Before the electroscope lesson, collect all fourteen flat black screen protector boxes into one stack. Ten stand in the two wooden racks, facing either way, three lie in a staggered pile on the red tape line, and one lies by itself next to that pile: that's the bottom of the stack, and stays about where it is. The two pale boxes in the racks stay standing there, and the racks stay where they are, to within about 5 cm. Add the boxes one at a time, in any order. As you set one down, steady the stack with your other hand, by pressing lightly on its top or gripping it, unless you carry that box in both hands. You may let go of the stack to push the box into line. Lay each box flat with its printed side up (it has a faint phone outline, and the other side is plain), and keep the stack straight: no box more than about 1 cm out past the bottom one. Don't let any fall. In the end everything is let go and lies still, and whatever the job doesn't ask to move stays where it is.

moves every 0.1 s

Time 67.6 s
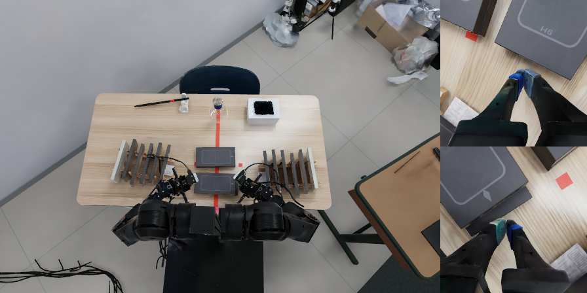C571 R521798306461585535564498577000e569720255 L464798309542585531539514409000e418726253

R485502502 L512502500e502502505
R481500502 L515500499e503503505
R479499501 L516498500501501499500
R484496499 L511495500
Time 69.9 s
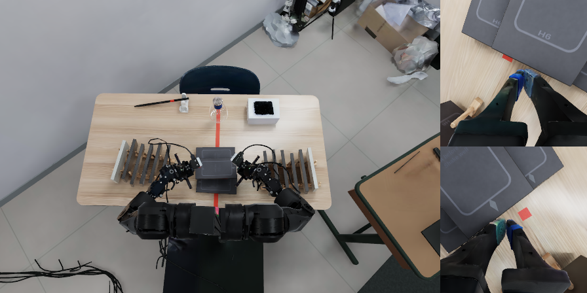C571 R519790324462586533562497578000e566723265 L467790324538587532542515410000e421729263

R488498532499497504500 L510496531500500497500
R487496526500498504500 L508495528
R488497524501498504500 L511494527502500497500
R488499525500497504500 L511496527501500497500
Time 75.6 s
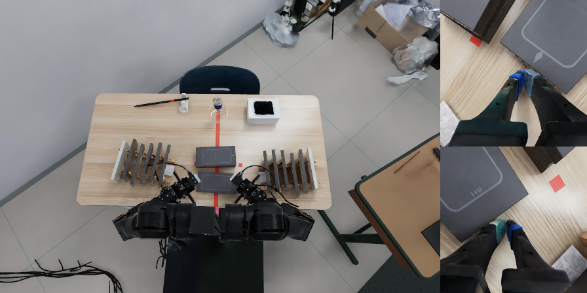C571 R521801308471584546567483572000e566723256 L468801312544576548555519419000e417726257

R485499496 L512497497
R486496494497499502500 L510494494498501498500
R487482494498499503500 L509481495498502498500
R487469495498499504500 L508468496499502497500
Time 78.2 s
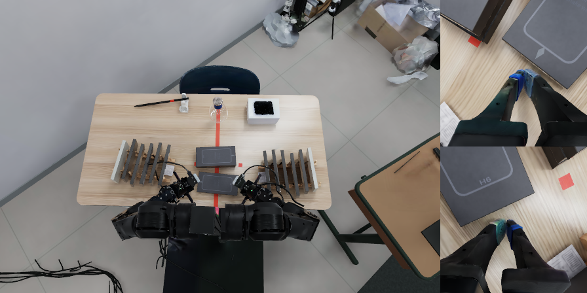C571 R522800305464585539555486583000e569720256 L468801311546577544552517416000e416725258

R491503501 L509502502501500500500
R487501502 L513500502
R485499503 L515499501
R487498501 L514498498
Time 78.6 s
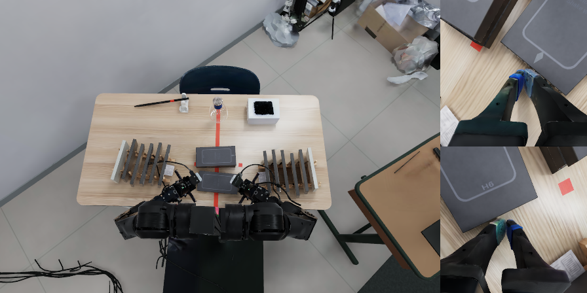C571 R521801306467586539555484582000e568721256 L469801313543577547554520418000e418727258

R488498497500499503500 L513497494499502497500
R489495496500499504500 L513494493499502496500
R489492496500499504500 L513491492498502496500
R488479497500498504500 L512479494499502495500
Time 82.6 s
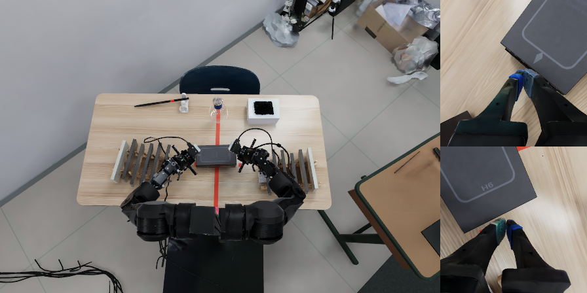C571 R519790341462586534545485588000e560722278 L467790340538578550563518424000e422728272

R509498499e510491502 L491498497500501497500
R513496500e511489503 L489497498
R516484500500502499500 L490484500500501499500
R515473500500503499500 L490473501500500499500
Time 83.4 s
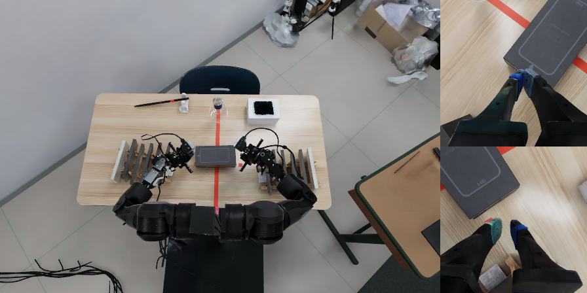C571 R524780339467586540561487578020e567718274 L468778339556569545560503420000e417725270

R516497494499520496534 L504494503499501492500
R516497493498520496515 L498499503
R517497492498519496500 L498499503
R516496493498519496500 L498499503
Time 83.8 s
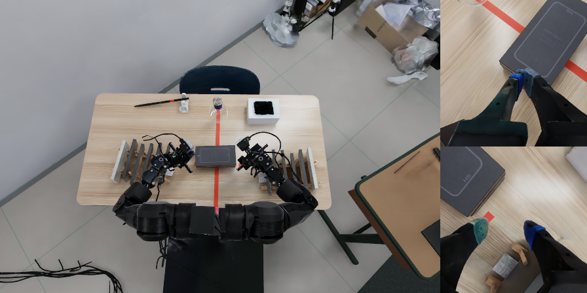C571 R528778337482588545579486559044e568719271 L469778339559568544560500420000e417725270

R516496492498519496500 L498499503e496495504
R516496493499520496500 L498499503e495495505
R515495491499519497500 L497500501
R515495488499519497500 L496500502
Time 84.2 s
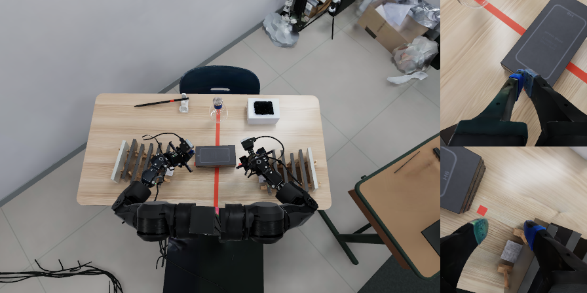C571 R534776334498589546592483536044e568719268 L469777340559567544560500420000e417724271

R515492479500518496500
R516489470500516496500
R515491472500511496500
R517490473501511496500e504499476
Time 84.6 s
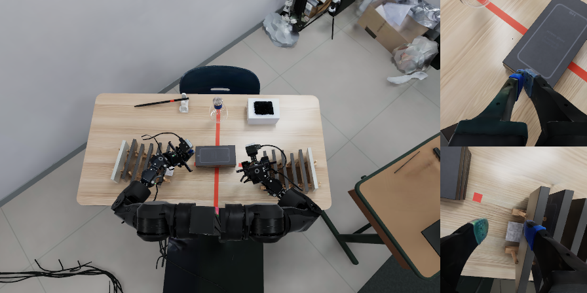C571 R538772324511588546596479517044e570718263 L469777340559567545560500420000e416724271

R517489471501512496500e502501473
R514491469500512497500
R508494480500507498500
R510494485500506497500 Le496495503
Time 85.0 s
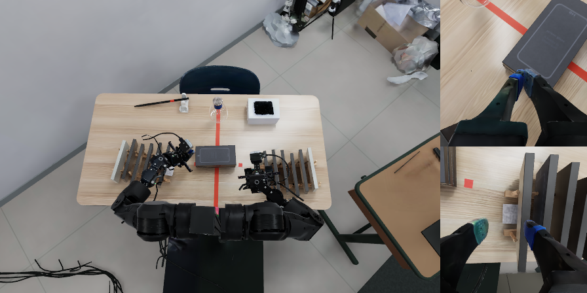C571 R542769315520587545597476504044e570718255 L469777340559567545560500420000e416723271

R511494485500507497500e493505479 Le496495504
R507496484500507498500
R503498486499505499500
R504497489500504499500
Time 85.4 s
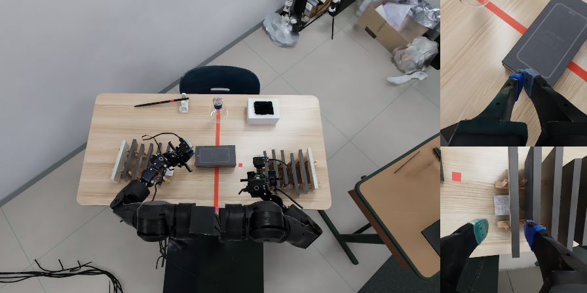C571 R545767310526586544596473497044e568720249 L469777340559567544560500420000e415723272

R504497491500503500500
R503498491500503500500
R503498492500504499500e489506484
R503499491500504499500e486508483
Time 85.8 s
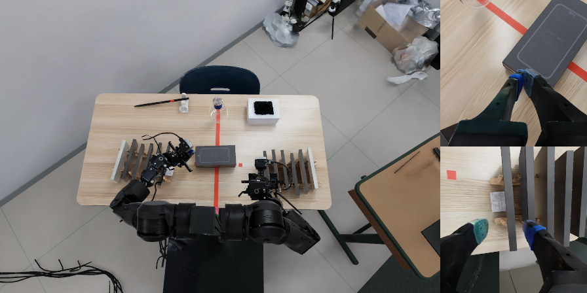C571 R546765308529585543596472493044e566721245 L469777340559567545560500420000e415722272

R501500492
R502500495
Re496502496
Re496502497
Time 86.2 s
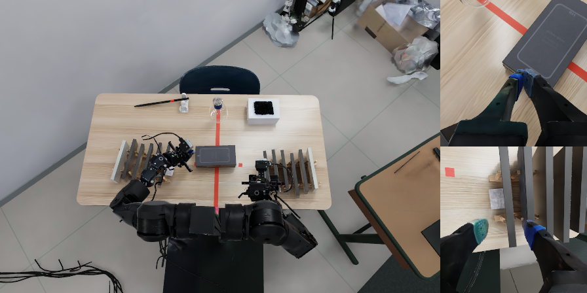C571 R546765306529586543596472492044e564721241 L469777340559567545560500420000e415722272

hold
hold
hold
R503505491496498507500
R506509483493495515500
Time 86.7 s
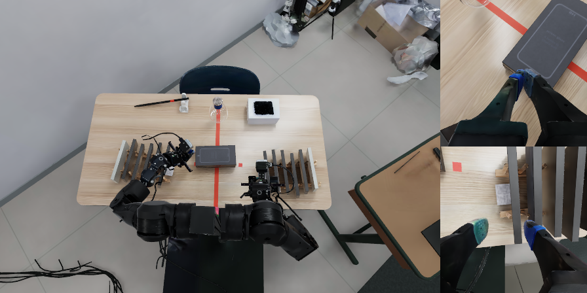C571 R545767304519590540598481494044e565719239 L469777340559567545560500420000e415722272

R515510479493494515500e507474469
R516510479493494515500e502477471
R514515481493497513500
R512518485494498510500
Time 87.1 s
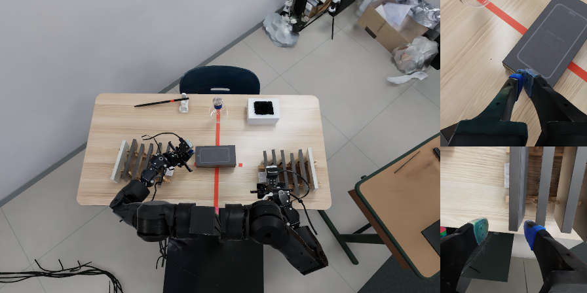C571 R548772296496595532600503504044e567711230 L469777340559567545560500420000e415722272

R507524492497499505500
R504529497
R503520498499500500460 L506511500
R507508499499500501460 L511523500
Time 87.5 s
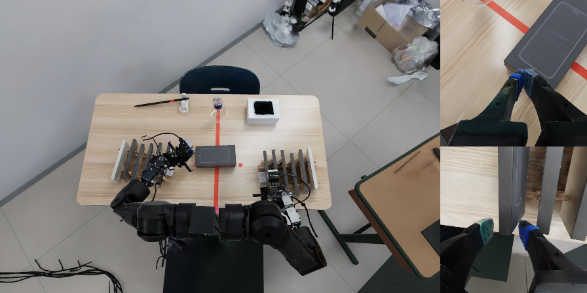C571 R551780294494595530600505505023e566712229 L468780340558567545561501421000e416723273

R510501501500500500470 L513524498
R510501501500500500485 L512517499
R506487508501500500487 L507508501
R505474515501500500487 L505504500
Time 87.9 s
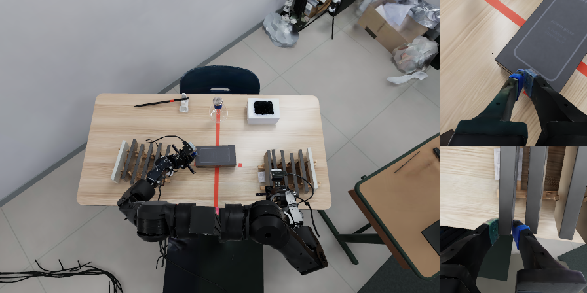C571 R553778295493595529600506503014e567712230 L471786340559568545561500421000e420726274

R503466522502499499487 L504501500
R503475518 L503501499
R502474519503500499490 L502501499
R502470518 L503501499
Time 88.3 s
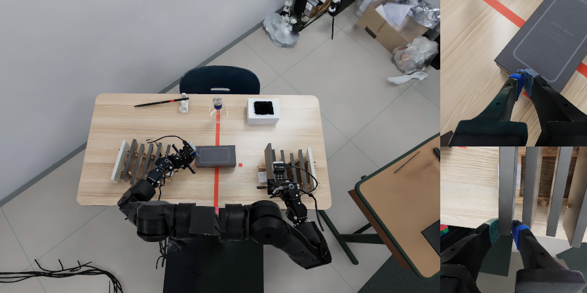C571 R553768300493596529600506503014e570711234 L471786340559567545561500421000e420726274

R503465524503499499490 L502502499
R502466525504497497490 L502502499
R499467525505496496490 L501503499
R496476522508493494490 L501503499
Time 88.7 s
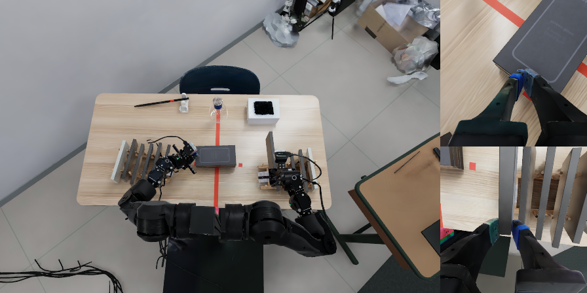C571 R554756309495594533600502507014e574709241 L472787340559567545561500420000e420726274

R493487518510490493490e511487512 L501503500
R489498512510488492490e508488506 L501502500
R489503510511486490490 L501502500
R487507508511486490490
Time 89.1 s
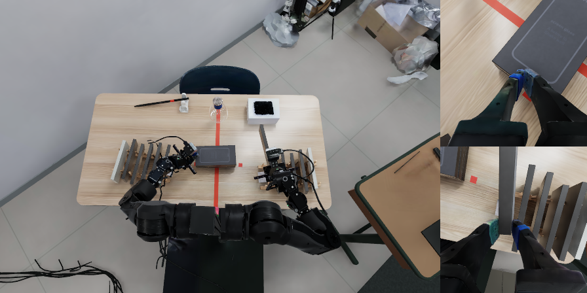C571 R550755315500588547597488522013e576707244 L472787340559567545561500421000e421726274

R487506509512486490490 Le498497504
R486507508511486491490 Le497497504
R487507510512486491490 L498502499
R487508509511486491490 L496501500
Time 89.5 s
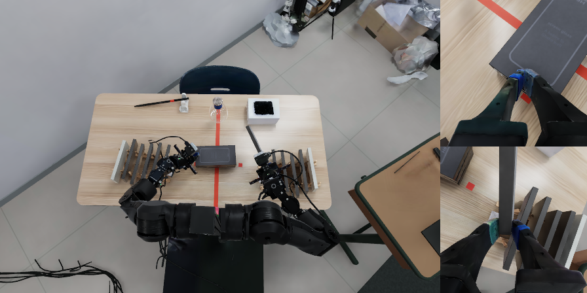C571 R545757318502579561587469537013e576707244 L473787340560566545560500420000e421726275

R486509508511486491490 L497501500
R485508509511486491490 L497501500
R485508509511487492490 L498501500
R486507510511487492490
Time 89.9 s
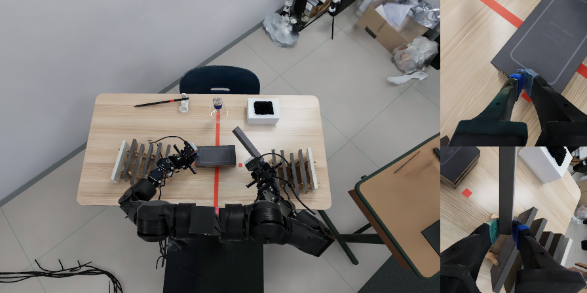C571 R540760322500569573573451547013e574710244 L472787340560567545560500420000e420726275

R487508509511487491490
R487508509511487490490
R487508509511488490490
R486507509511488490490
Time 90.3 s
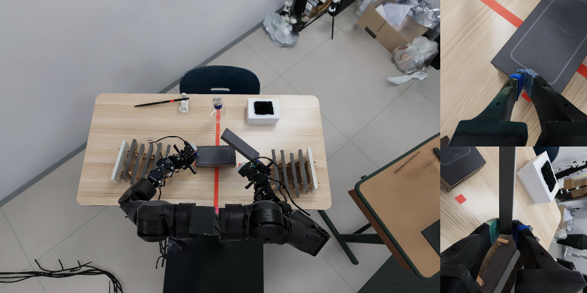C571 R535763325495557582555433550013e572714245 L472787340560567545560500420000e420726275

R487507509511488490490
R487507510511488490490
R488506510511488490490
R487506510511488490490
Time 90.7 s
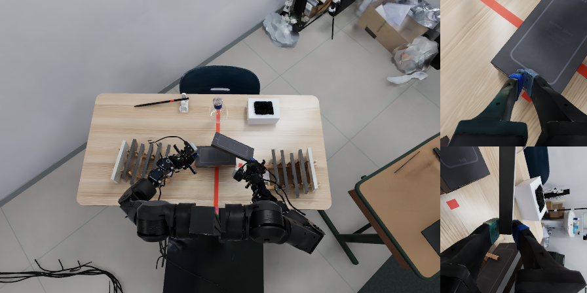C571 R530766328487546588535419547013e570718247 L472787340560567545560500420000e420726275

R488506510512488490490
R487506510512488490490
R487506510511488490490
R487506510511488490490
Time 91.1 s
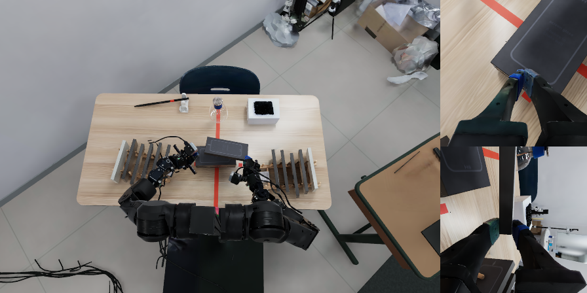C571 R525768331477535591514409539013e567721249 L472787340560567545560500420000e420726275

R487506510512488490490
R490509508509491492490
R493510507506494495490
R495507505504496497490
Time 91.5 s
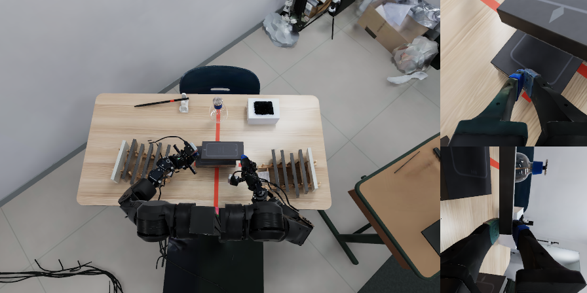C571 R522772333470529591499405530013e564724252 L472787340559567545560500420000e420726275

R497505504503498499490
R498505503
R498506502e491507497
R498506502e491507497
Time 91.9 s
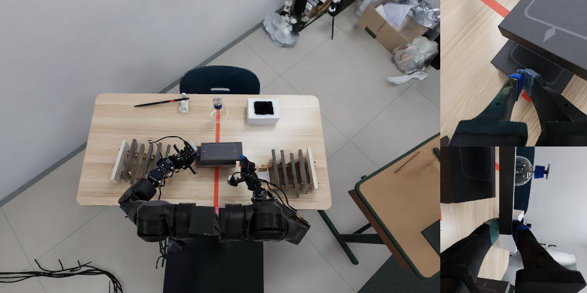C571 R521775334468527591498404528013e562726253 L472787340559567545560500420000e420726275

R500506502
R501505501
R499501501
R499499501
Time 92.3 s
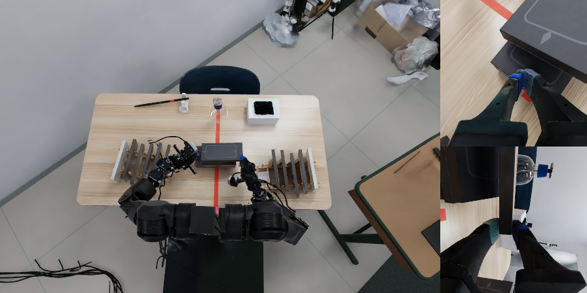C571 R521777334469528591498404529013e561727252 L472787340559567545560500420000e420726275

R498499501
R498498502
R499499502
R499499501
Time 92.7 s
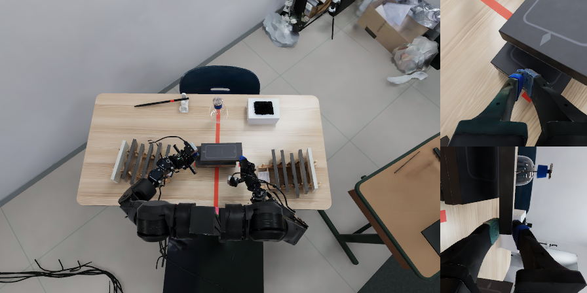C571 R521777334468527591498404528013e561727252 L472787340559567545560500420000e420726275

hold
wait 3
R503504502
R505510503 L500501500
R505512503
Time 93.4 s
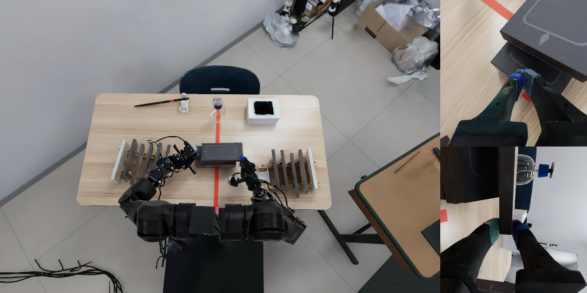C571 R522779334468527591499404528013e560728253 L472787340559567545560500420000e420726275

R502510501
R500507500
R499506500
R499503500500499501518
